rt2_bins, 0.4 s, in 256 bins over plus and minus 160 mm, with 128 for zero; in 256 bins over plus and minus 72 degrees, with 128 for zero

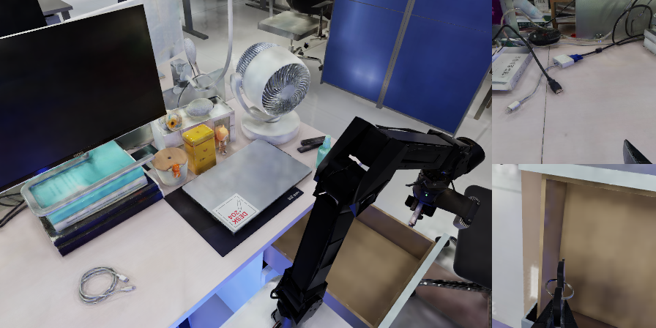R -62 -692 313, 2 -33 -94, -15 93 -33, 4. L 241 283 339, 98 -9 -19, -9 -100 -1, 87. Camera -155 -34 921, 55 -51 -67, -68 -73 0

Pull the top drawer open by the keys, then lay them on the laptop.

0 206 158 159 114 125 144 255 128 128 128 128 128 128 0
